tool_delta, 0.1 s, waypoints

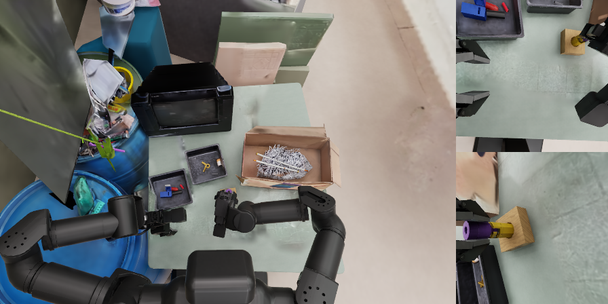R 27 1226 316, 13 85 51, -98 2 21, 26. L -194 1182 179, 33 94 5, 15 1 -99, 41. Camera 1314, 2 92 38, 100 -2 0

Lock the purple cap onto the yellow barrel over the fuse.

R501500500500501500522 L500500500500501500501
